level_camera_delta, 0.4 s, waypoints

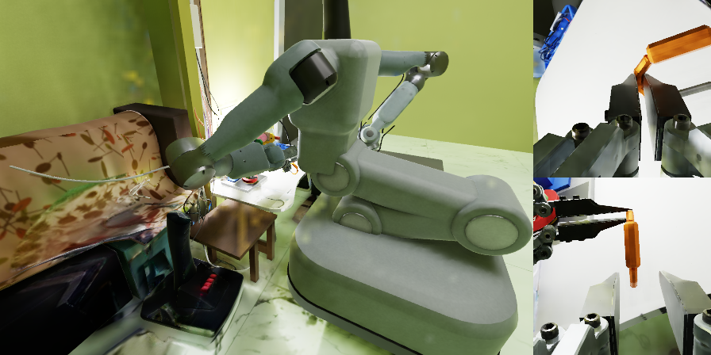R 170 486 1063, -78 55 29, 52 33 79, 26. L 102 495 1090, 30 46 83, 36 76 -55, 5. Camera 567, 0 46 89, 100 1 0

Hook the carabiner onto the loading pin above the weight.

R468516511499499500499 L500500500500500500495
